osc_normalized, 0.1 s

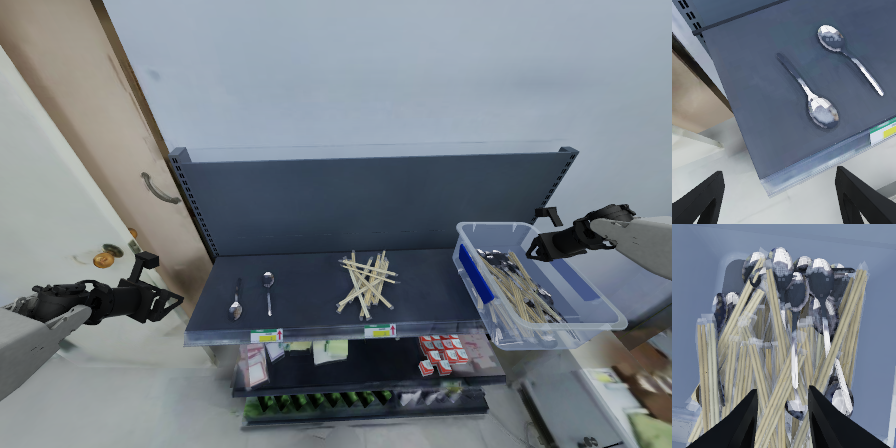R 656 -499 195, 45 9 -89, 18 -98 -1, 32. L 523 479 180, 62 -25 -75, -37 -93 1, 69. Base. Camera 154 62 722, 77 0 -64, 0 -100 0

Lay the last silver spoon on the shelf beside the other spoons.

[-0.004, -0.040, -0.134, -0.008, 0.024, -0.007, 0.28, 0.000, 0.000, 0.000, 0.000, 0.000, 0.000, -0.55, 0.000, 0.000, -0.001]
